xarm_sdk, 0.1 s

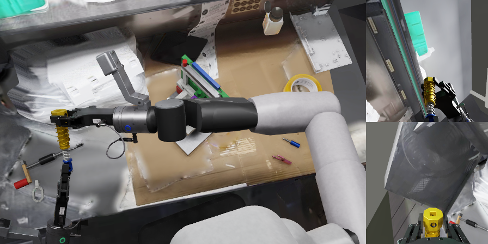R 446 227 318, 41 87 -27, 44 -45 -78, 32. L 351 263 250, 75 -46 47, -57 -10 81, 8. Camera 108 61 1099, 29 -10 -95, -34 -94 0
right.set_servo_cartesian([446.0, 227.2, 318.5, -109.4, -34.4, -14.2])
right.set_gripper_position(385)
left.set_servo_cartesian([351.1, 263.1, 249.9, 59.8, -19.7, 69.8])
left.set_gripper_position(97)

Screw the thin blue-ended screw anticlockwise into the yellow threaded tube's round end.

right.set_servo_cartesian([445.8, 227.5, 318.5, -109.3, -34.4, -14.3])
right.set_gripper_position(0)
left.set_servo_cartesian([352.9, 261.0, 248.7, 55.6, -3.4, 58.5])
left.set_gripper_position(0)
